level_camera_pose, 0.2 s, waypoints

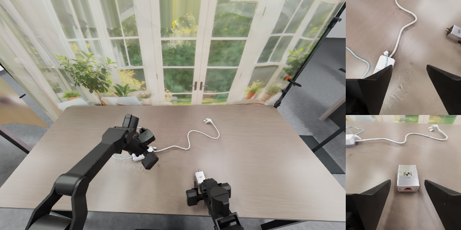R 143 666 236, -15 51 84, 99 0 17, 64. L -100 579 338, 43 86 26, 61 -7 -79, 65. Camera 693, 1 70 72, 100 -1 0
R536667309485551584599500517064 L475645334543586526561493421065

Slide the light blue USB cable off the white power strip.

R536664307485551585598500517064 L473645337541588522551497414065
